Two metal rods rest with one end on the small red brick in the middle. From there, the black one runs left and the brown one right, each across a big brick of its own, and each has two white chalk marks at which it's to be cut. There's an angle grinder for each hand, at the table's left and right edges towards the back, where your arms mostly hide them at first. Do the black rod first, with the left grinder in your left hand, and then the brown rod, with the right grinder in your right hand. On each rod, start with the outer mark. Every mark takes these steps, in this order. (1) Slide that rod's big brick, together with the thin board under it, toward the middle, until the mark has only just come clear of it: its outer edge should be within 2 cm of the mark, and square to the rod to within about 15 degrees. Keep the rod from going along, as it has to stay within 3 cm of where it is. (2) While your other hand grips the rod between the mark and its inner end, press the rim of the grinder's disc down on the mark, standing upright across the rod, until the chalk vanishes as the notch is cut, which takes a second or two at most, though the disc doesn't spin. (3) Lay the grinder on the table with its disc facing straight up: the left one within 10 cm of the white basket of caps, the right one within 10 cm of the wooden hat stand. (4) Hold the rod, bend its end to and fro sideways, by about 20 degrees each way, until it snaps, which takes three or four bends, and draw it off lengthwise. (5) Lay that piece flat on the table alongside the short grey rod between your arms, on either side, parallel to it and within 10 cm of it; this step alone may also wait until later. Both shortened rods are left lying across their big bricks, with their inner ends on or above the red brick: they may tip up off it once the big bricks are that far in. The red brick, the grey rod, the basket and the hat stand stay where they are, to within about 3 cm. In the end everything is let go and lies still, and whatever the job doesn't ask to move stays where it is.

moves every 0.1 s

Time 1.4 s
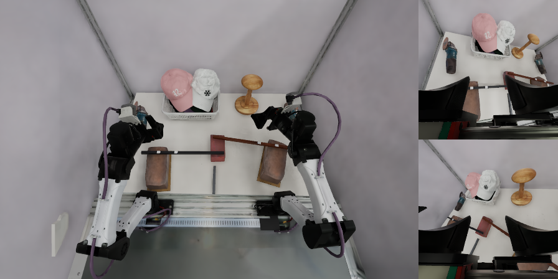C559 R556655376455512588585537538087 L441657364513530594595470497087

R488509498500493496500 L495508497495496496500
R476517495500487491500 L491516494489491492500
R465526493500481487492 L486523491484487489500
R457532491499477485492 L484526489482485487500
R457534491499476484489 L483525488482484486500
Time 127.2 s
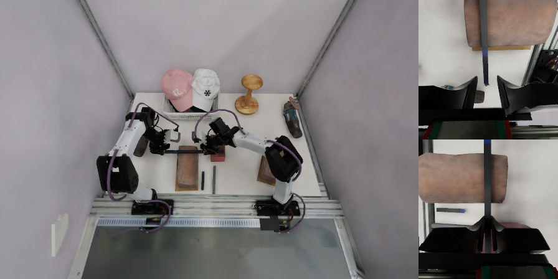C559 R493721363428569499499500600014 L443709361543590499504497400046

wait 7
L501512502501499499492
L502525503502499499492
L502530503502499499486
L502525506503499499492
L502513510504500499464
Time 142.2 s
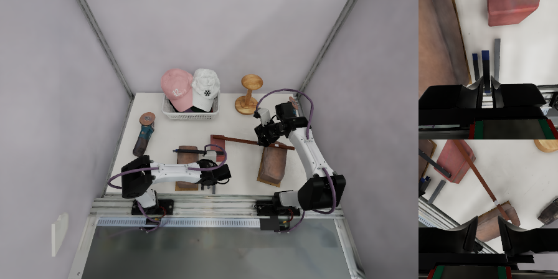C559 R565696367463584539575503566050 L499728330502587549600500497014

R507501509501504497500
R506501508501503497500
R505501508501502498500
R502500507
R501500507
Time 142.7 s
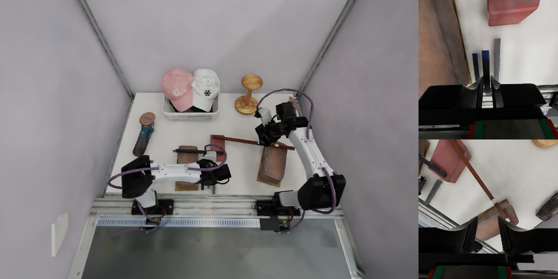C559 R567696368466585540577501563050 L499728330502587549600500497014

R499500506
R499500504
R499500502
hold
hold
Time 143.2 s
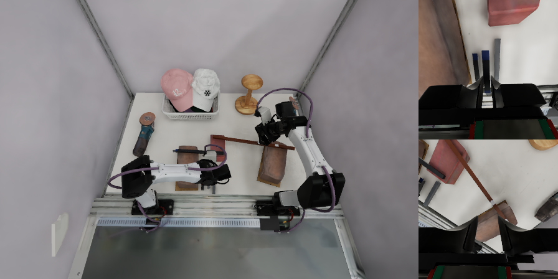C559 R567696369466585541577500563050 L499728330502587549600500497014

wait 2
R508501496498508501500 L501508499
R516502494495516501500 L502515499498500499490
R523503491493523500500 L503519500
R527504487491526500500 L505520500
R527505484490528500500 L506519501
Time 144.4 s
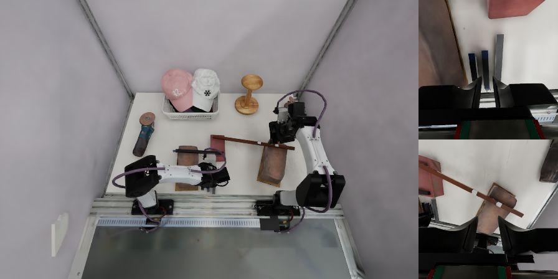C559 R583698366487590541599507514050 L499736329503588548600499497024

R528504479488529500500 L502492501
R527505480488529500500 L501480501
R524506480488527500500 L501465500
R522506481488525500500 L503451500
R518505482489521500500 L504446499
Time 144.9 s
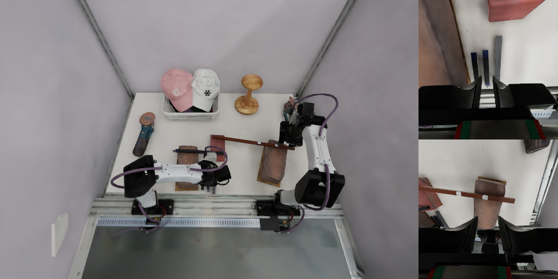C559 R593699362499594535598508481050 L499729330502588548600500497024

R517505483489520499500 L502443498
R517505483489520499500 L499445497
R517505483489519499500 L497447497
R519506481489522500500 L500452503501505500500
R520506479488525500500 L502458508501510499500
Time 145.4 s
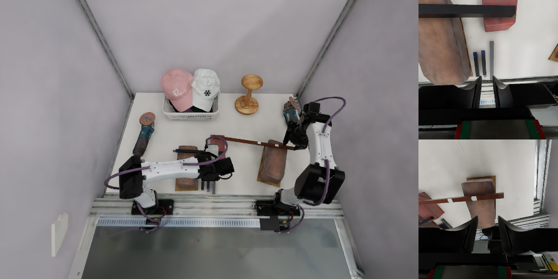C559 R600700360505596527591506458050 L501713330504588548600498495024

R519508477487527500500 L506467515502518498500
R518508477487528500500 L510473520503524497500
R513509478488528503500 L516478526504528495504
R509508478489528506500 L523480528504531493500
R506507480490528508500 L526483530505533492506
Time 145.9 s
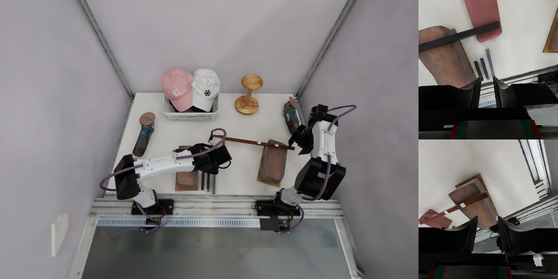C559 R606703356509598515572504430050 L503707338516587546596498472027

R503506480491528510500 L528485530505534492500
R499506481492528511506 L529486530506534492500
R496507482493528513506 L529487529506535492500
R494508482492527513507 L530488530506535492500
R492510481492527514500 L531489531505535492500
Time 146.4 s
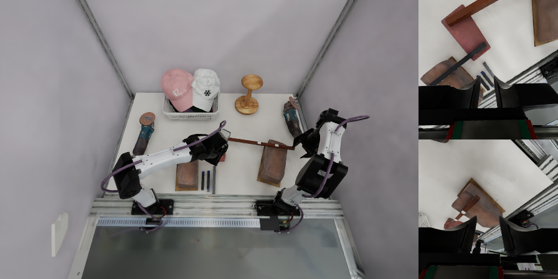C559 R610704354503599511544509411057 L508706348535585540581494441029

R490512480491527515500 L533489531505535492505
R489513478491528515500 L536484532506535490505
R487513477491528516500 L537481532507536489506
R487513478491527516500 L537480532507536488500
R486513479491527517506 L535481532507536488500
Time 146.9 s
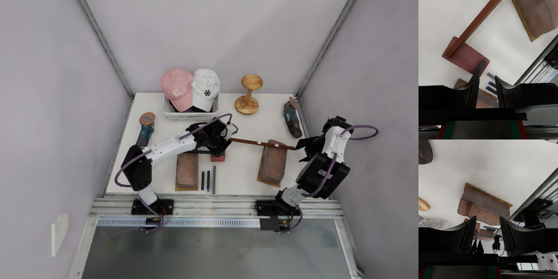C559 R611707350494599509511510401058 L515706360550583526556492417036

R486512480491527517506 L534482531507535489500
R485512479491527517507 L533482530507536489500
R485512479491527517500 L531482528507536489500
R484509482492520514500 L528483526505536490506
R485506486493512511500 L525485524504535491506
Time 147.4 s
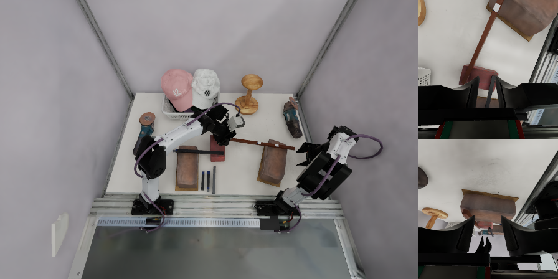C559 R612710347483598509480506402065 L524704373562577510523494403039

R485503489494506508500 L523488521504535491506
R485502489494503507500 L521491517503535491500
R485502488494502506500 L518497513502534492500
R486503488494501506500 L517500511502532492500
R487502488495500506500 L511507504500524494500
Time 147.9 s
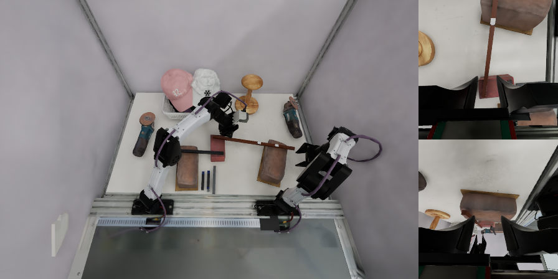C559 R610711346480598508476503403065 L531705384567574492489499401043

R490501491496500504500 L506511497499516495500
R494500495498499502500 L503510492498510495500
R497499497 L505505494499507494500
R499499499 L506504497499505494500
L508498500500504493500
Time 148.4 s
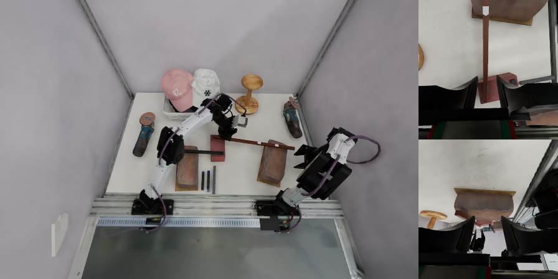C559 R608711344477597505476499403065 L530712382565575485481497402043

L508497501501504493500
L508500500500504493500
L507503499500504494500
L507500499499503494500
L507496500500503493500
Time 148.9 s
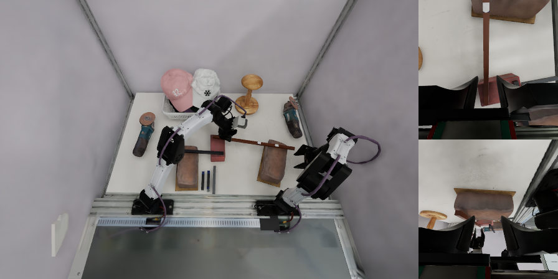C559 R608711344477597505476499403065 L531715383565575485481497402043

L507493500500503493500
L506493499499503494500
L506491499499503494500
L506490499499503494500
L506491499500503494500
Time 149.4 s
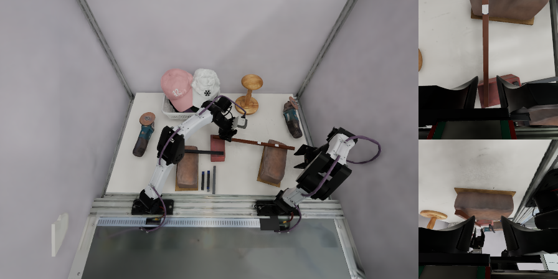C559 R608711344477597505476500403065 L531715382566573484479497402043

L505492500500502495500
L504493501501501497500
L502495501
L501496501
L500497501
L500497502
L500497502
L500497501
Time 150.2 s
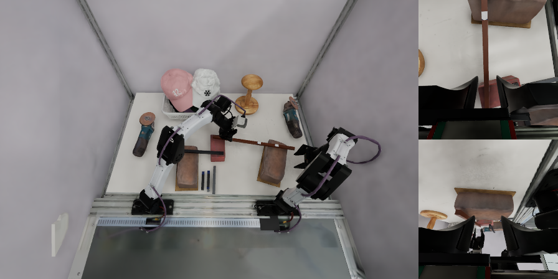C559 R608711344477597505476500403065 L532714382568571482478497403043

L500497501
L500498501
hold
hold
hold
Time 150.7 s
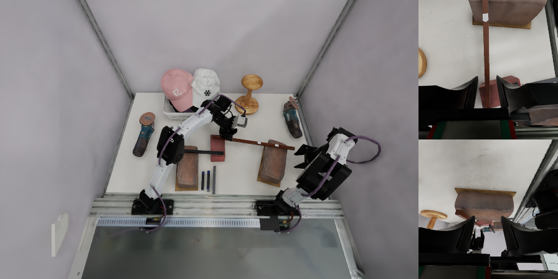C559 R608711344478597505476500403065 L533713383569571483478498403043

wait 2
R499514500500501502500 L499509500
R498527500501501504500 L499518500
R498538500501501506500 L500526500501500501493
R499542503502500506500 L499533499500500501493
R502543505503501506500 L499529500500500501488
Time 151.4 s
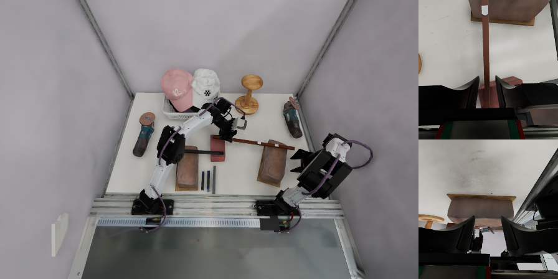C559 R606721343473596504476497403065 L533718383568571483478498403036

R502544506504501506500 L500524501501500500493
R499537507504501505500 L500517501501500500491
R497531509504501504500 L499515500501500501496
R491520510504500502500 L498512499500500501471
R487513511503500502500 L498511498500500501473
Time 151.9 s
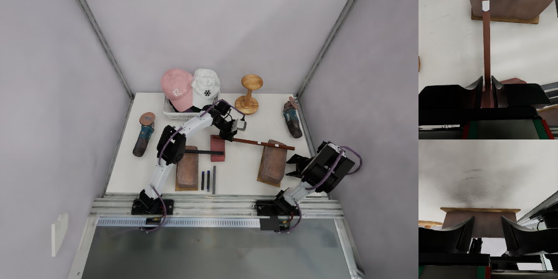C559 R604733343468595507476499403065 L533721383569570483478499403016

R485505509502501504500 L497511498500500502482
R485498508501502506500 L497510499500500502486
R486493505501503508500 L497510499500500502486
R486491503500503509500 L498510499499500502486
R483489503500503511500 L499505499500500500490
R479486502500503513500 L500500499501501498490
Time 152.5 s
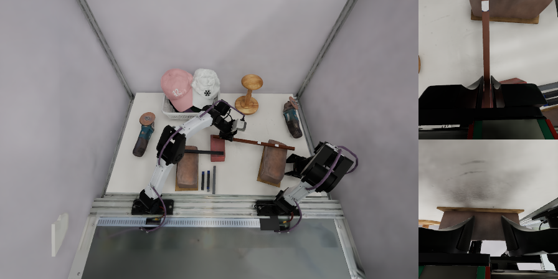C559 R602734344467594508477500403065 L533721383570570484477500403015

R476483502501503515500 L501494500501501496490
R473481502501503517500 L503489500501502494490
R470478502501503519500 L504484500502502493490
R467476501501503521500 L505479500502503491490
R464473501501503523500 L505479501502502491490
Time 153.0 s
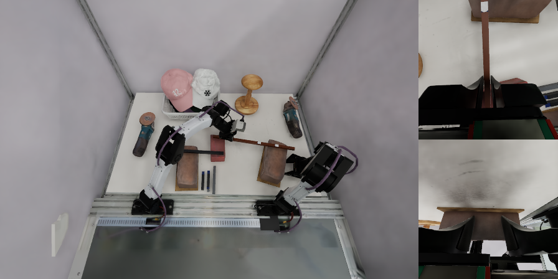C559 R602734344466594508475499403065 L533721383571569484476502403015

R461470501501503525500 L505479501501502492490
R458468501502503527500 L505479501501502492490
R454466501502503529500 L505479501501502493490
R451466503502503528500 L505478501501502493490
R448467504503502528500 L505478500501502493490
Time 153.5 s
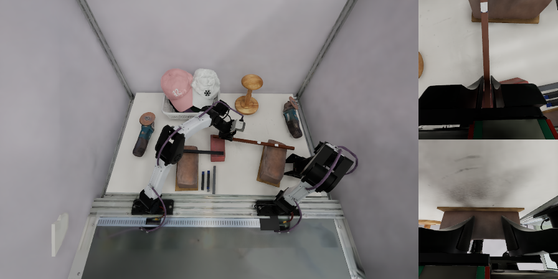C559 R601733344464593508474498403066 L533720384571568484476502403014

R446468505503502526500 L506478499501502493490
R445470506503501524500 L507479498501502493490
R444470506503500523500 L507479498501502494490
R446472507504500523500 L507480497501502494490
R450474506503501522500 L507480497501502494490
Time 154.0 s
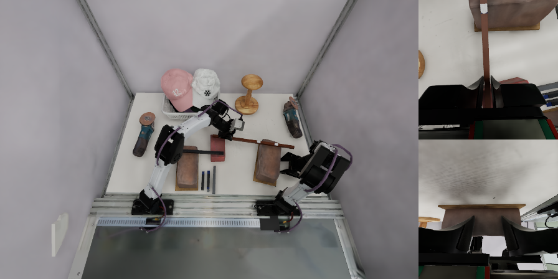C559 R594732346460591509475498403066 L533719384573567484476502403014

R452475506503501520500 L507481497501502495490
R454477506503501518500 L506483498501501495490
R455478506503501518500 L505489499501501497490
R457479507503501518500 L504494501
R458480507503501517500 L503499501
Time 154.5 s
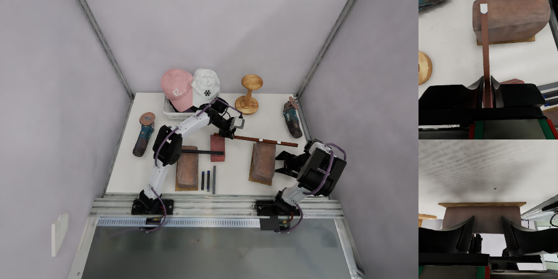C559 R588731347459591509476499403066 L534714383576563483475505403014

R459481508503501517500 L501501502
R459481508503501516500 L501501502
R473490506502501511500 L499504501
R485496504501501506500 L499505500
R494501503500501503500 L498507500
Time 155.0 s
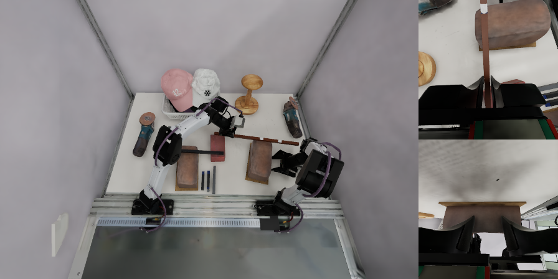C559 R584730348458590510476500403066 L534713384576563484475506403014

R499504502500501501500 L497513499498499504490
R502507502499501499500 L496518499497498506490
R504509502499501497500 L495521499497498507490
R506509501498501497500 L494523500497497508490
R507510499497501496500 L494526501497497509490
R507510499497501496500 L494529502497496510490
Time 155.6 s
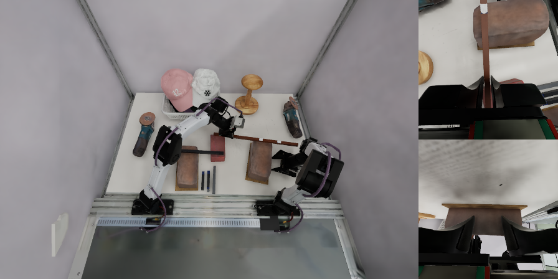C559 R585732349462592511476502403066 L534713383575564483475504403014

R508510498497501496500 L494531502497496510490
R508510498497501496500 L494532501497496511490
R506509498497501497500 L495530500497497510490
R504508498497501499500 L496526500498497508490
R502506498497501500500 L496523500498498507490
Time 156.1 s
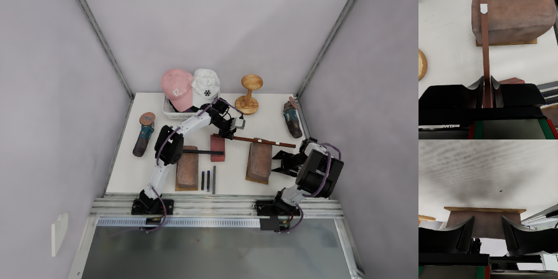C559 R587733349466593511477503403066 L533717383573567484476502403014

R501505498497501500500 L496520501498498506490
R501505498497501501500 L496520501498498506490
R501505498497501501500 L496520501499498506490
R500504499497501501500 L496519501499498506490
R501502500 L497515500499499505490
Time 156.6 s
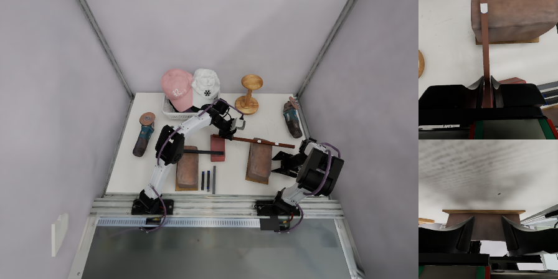C559 R587735348465593508477500403066 L533718384571568484477501403014

L497512500499499504490
L497512500499499504490
L497512500499499504490
L497512500499499504490
L497511500499499503490
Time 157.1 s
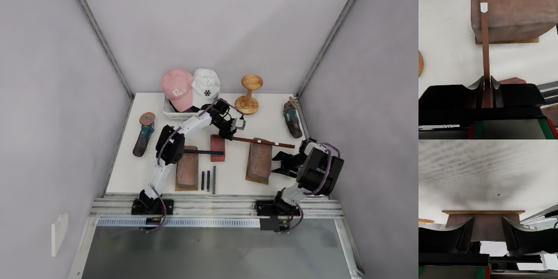C559 R587735348465593508477500403066 L533719384571568483477500403014

L497510499500499503490
L497508499
L497506500
L497506499
L497506499
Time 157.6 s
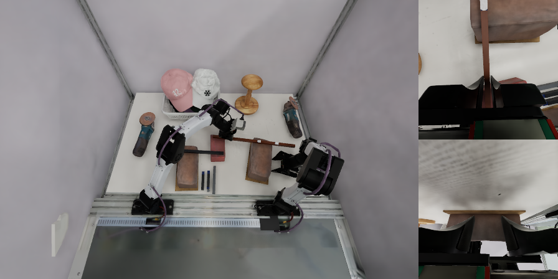C559 R587735349465593508476500403066 L533720384571569483477499403014

L497506499
L497505499
L497506499
L497505499
L497506499
L497506499
L497506499
R503477500499500495500 L497506499
R506453501497500489500 L497505499
R509432502496499484500 L497506499
R508421500496499482500 L497506499
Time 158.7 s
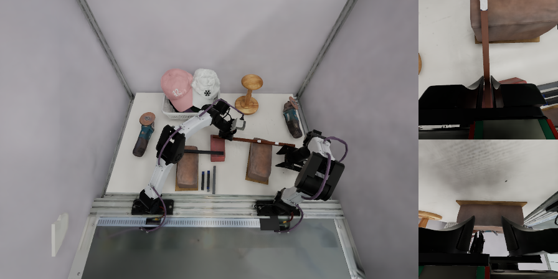C559 R592721353476596511476505403066 L533720384571569483477499403014

R505437498496494485500 L497505499
R506456497495491488500 L497505499
R508476504499485490500 L497505499
R511486513503479491500 L497506499
R513493521507474491500 L497506499
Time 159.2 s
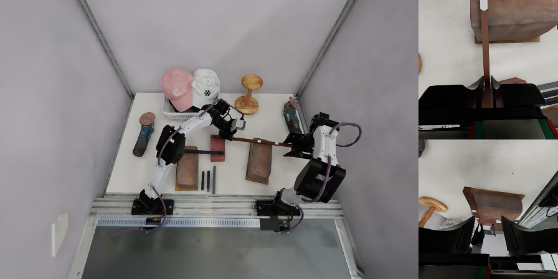C559 R596705358488599512486511402066 L533720384571569483477499403014

R515494527510472490500 L497505499
R516493532512471490500 L497505499
R518491536514470489500 L497506499
R519491540516469489505 L497505499
R519491540517469489505 L497506499
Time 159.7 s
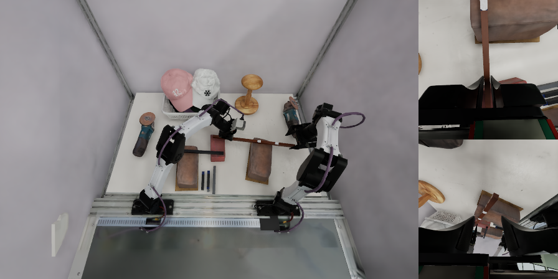C559 R603702368492598520517521404068 L533720384571569483477499403014

R518490541518469490505 L497506499
R519489542518470490500 L497506499
R519489543519470490500 L497506499
R519490544519470490500 L497506499
R520491543519470490500 L497506499
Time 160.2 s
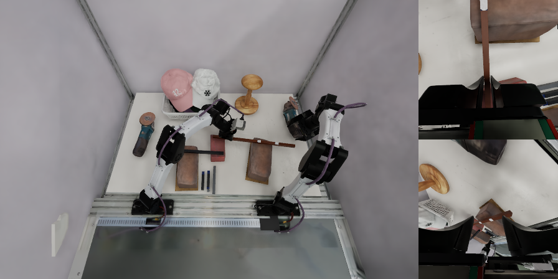C559 R609700381493594533547532418071 L533720384571569483477499403014

R520492544519470490500 L497505499
R520495545520470490505 L497505499
R521497547520470490505 L497506499
R522501549520470490506 L497506499
R523503552520470490500 L497506499
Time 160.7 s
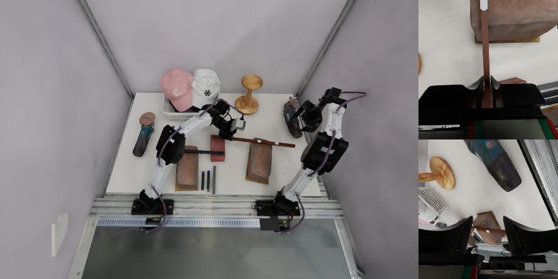C559 R617701395488589544572538442077 L533720384571569483477499403014

R517502541517476492500 L497505499
R516504540517477492500 L497506499
R516505541518476492500 L497506499
R514502538517479492500 L497505499
R516505540517479492506 L497505499
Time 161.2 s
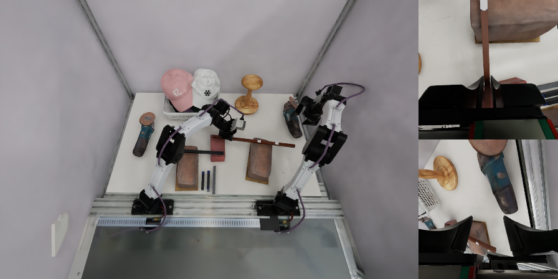C559 R623706407482584551585539464079 L533720384571569483477499403014

R514506536516480493506 L497506499
R515503538517480493505 L497505499
R511500530515484494500 L497505499
R508499526513486495500 L497506499
R506497524512487495500 L497506499
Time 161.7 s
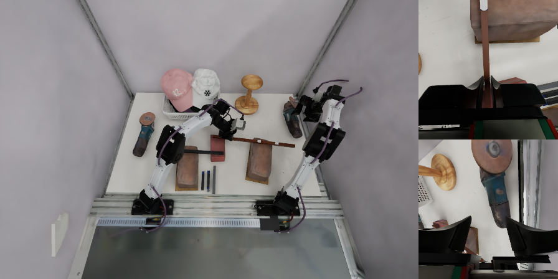C559 R627710415478580555591538482084 L533720384571569483477499403014

R507495525513487495500 L497506499
R505498522511488496500 L497505499
R504500518509489497500 L497505499
R504499517509490497500 L497505499
R503498515508491498500 L497506499
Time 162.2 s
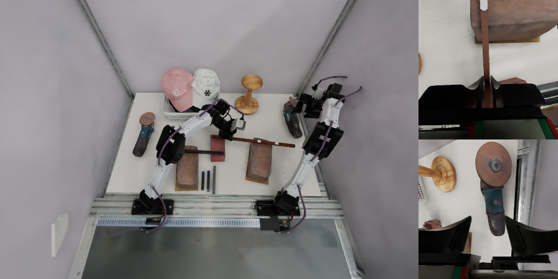C559 R630712420476577558593535492084 L533720384571569483477499403014

R502498513508491498500 L497506499
R501497513507492499500 L497505499
R499497510506493499500 L497506499
R498496508506494499500 L497506499
R497495506505495500500 L497506499
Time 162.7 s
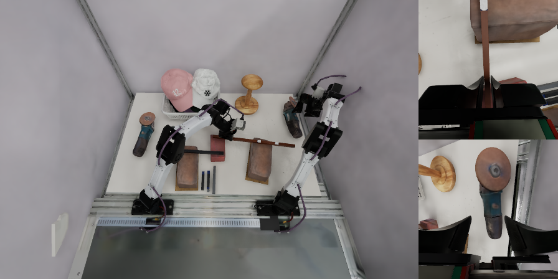C559 R631713422474576559594534497084 L533720384571569483477499403014

R497495506505496500500 L497505499
R497495505505496500500 L497506499
R498495506505496500500 L497506499
R498495506505497500500 L497506499
R499496505504498499500 L497506499
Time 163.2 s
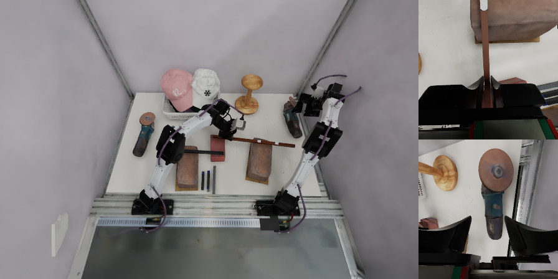C559 R631712423472575560594535500084 L533720384571569483477499403014

R500497504503499499500 L497505499
R501498502 L497506499
L497506499
R500498500 L497505499
L497506499
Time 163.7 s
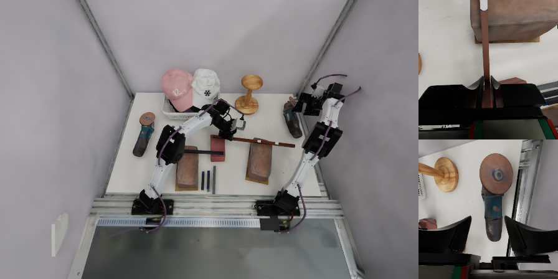C559 R631712424472574561594534502084 L533720384571569483477499403014

L497505499
R500498499 L497505499
R500498499 L497506499
R500498499 L497506499
R500498500 L497506499
R500497500 L497505499
R498502499501500492500 L497505499
R495506499502500484500 L497506499
R494508499502500477500 L497506499
R496499507506500471500 L497505499
R497493515509499467500 L497505499
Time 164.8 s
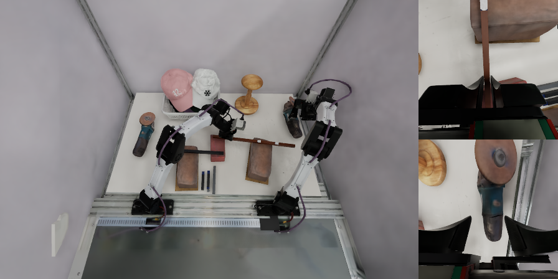C559 R628719419483579558598521501084 L533720384571569483477499403014

R499495515509499466500 L497506499
R504498513509500466500 L497505499
R507500513508501466500 L497505499
R510506516508501473500 L497505499
R512509521507502479500 L497506499
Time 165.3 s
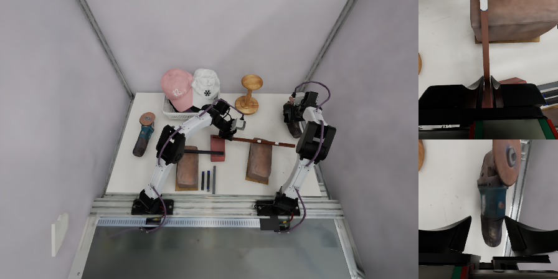C559 R625724420505579561599490504084 L533720384571569483477499403014

R515514525507502486500 L497506499
R516521525505502490500 L497506499
R511529521503501494500 L497505499
R507533516500501496500 L497506499
R505523512500501497460 L497506499
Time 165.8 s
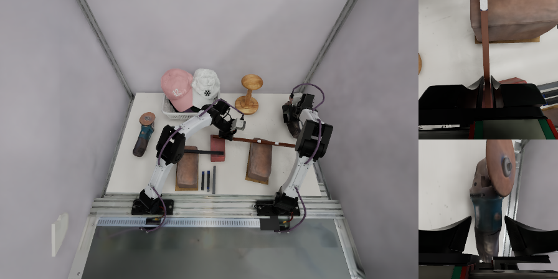C559 R628730425512575565598482503079 L533720384571569483477499403014

R504512510500501496460 L497505499
R503507509501501496460 L497505499
R504506508501501496460 L497505499
R504506508501501496460 L497506499
R504506508501501496460 L497506499
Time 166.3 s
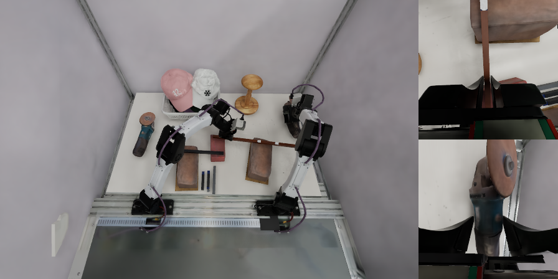C559 R628731426511575565598482503072 L533720384571569483477499403014

R508484519508501494490 L497506499
R512462530515501491490 L497505499
R515439539522501489490 L497506499
R515440538522501489490 L497505499
R518418547529500487490 L497505499
R518418546529500487490 L497505499
R518419546528500487490 L497506499
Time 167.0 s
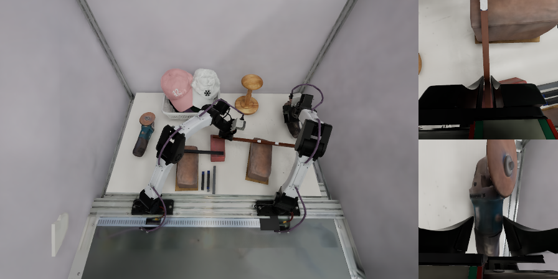C559 R628731426512575565598481503072 L533720384571569483477499403014

R518419546528500487490 L497505499
R518419546528500488490 L497506499
R517419545528500488490 L497506499
R517419545529500488490 L497505499
R516420544528500489490 L497506499
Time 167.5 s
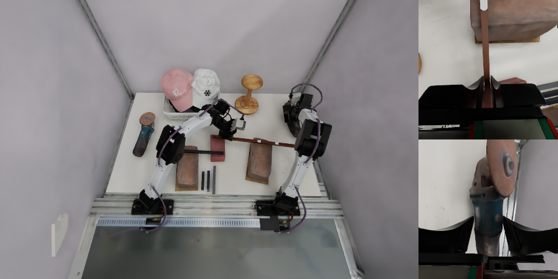C559 R629730427515575565598478503072 L533720384571569483477499403014

R514422542528500490490 L497506499
R512425541527499492490 L497506499
R509433535525499493490 L497505499
R508420534528499492490 L497505499
R506431526524499493490 L497506499
